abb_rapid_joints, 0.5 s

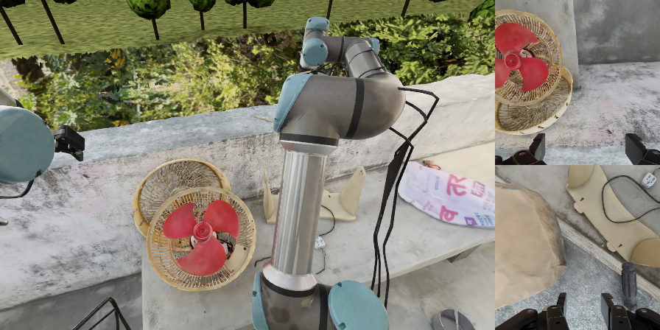R joints 65 -55 54 -96 -87 -63, 755 -440 462, 11 0 -99, -62 78 -7, 42. L joints 72 -125 113 -103 -82 -17, 374 307 600, 44 0 -90, -1 100 0, 88. Camera -121 -1 937, 74 -17 -65, -23 -97 0
T_ROB_R: MoveAbsJ [65.0,-54.8,54.5,-95.6,-87.5,-63.3], vmax, fine, tool0;
T_ROB_R: g_MoveTo 42.3;
T_ROB_L: MoveAbsJ [72.4,-125.4,112.9,-102.6,-82.5,-16.7], vmax, fine, tool0;
T_ROB_L: g_MoveTo 87.6;

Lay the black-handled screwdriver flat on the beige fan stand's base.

T_ROB_R: MoveAbsJ [69.2,-58.6,61.4,-92.5,-90.0,-70.7], vmax, fine, tool0;
T_ROB_R: g_MoveTo 42.1;
